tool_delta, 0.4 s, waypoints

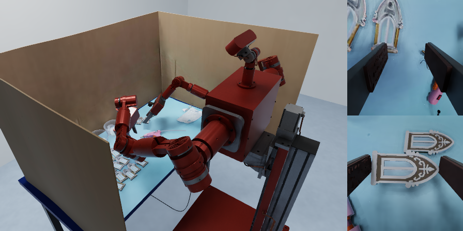R -167 873 1248, -61 79 -3, 10 11 99, 78. L -229 864 1066, 9 93 36, 45 -36 81, 43. Camera 924, 0 56 83, 100 0 0

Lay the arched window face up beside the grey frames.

R496508509497499498489 L502494507510506509499
